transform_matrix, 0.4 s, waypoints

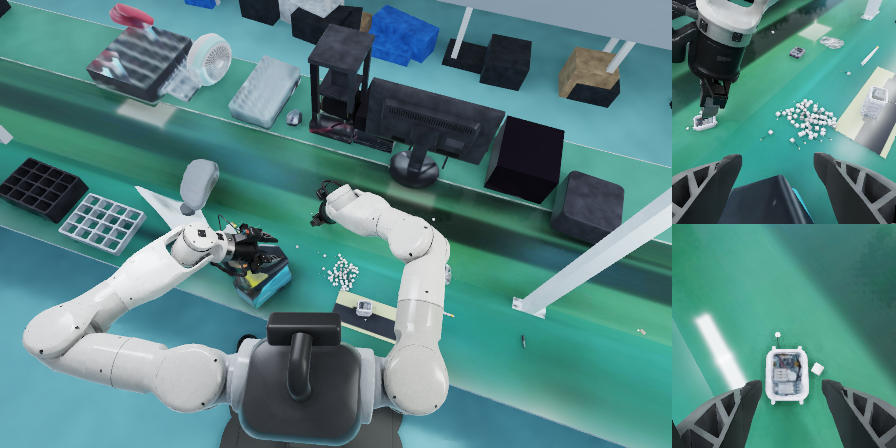R 582 -12 45, 37 30 -88, 63 -77 0, 45. L 379 116 202, 27 -71 -65, -94 -35 0, 51. Camera -109 -44 1219, 49 -1 -87, 1 -100 2
right matrix: 0.680 0.633 0.369 0.582 0.558 -0.774 0.299 -0.012 0.475 0.003 -0.880 0.045; gripper: 0.045
left matrix: 0.222 -0.937 0.269 0.379 -0.606 -0.348 -0.715 0.116 0.764 -0.004 -0.646 0.202; gripper: 0.051

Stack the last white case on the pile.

right matrix: 0.679 0.634 0.370 0.585 0.559 -0.773 0.298 -0.006 0.476 0.005 -0.880 0.015
left matrix: 0.222 -0.937 0.268 0.379 -0.606 -0.348 -0.715 0.116 0.764 -0.004 -0.646 0.202; gripper: 0.052
